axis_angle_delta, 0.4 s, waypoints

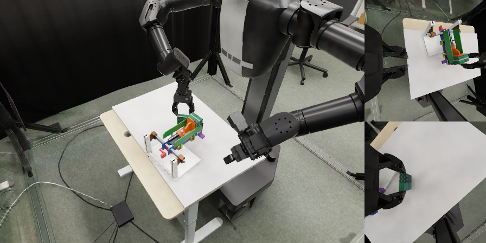R 255 -138 81, -1 1 -100, -71 70 1, 61. L 300 270 174, -5 -42 -91, -99 13 0, 20. Camera 788 645 964, -40 -59 -70, -83 56 0

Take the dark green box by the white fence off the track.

right position: -0.2 0.1 -0.8; rotation: -0.43 0.90 -0.01 0.1; gripper: 2.0
left position: 0.0 0.0 0.1; rotation: -0.24 0.41 0.88 0.6; gripper: 2.1
